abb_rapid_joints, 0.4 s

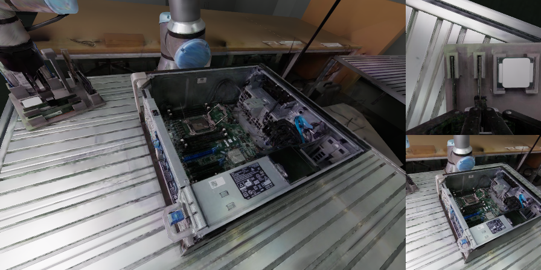R joints -1 -80 129 -138 -90 -202, 123 -435 39, -1 0 -100, -93 -36 1, 2. Camera 661 -230 409, -55 38 -74, 42 90 15
MoveAbsJ [-1.4,-80.3,128.6,-138.3,-90.0,-202.1], vmax, fine, tool0;
g_MoveTo 2.3;

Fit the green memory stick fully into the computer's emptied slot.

MoveAbsJ [-0.5,-86.7,125.3,-128.5,-90.0,-201.2], vmax, fine, tool0;
g_MoveTo 0.2;
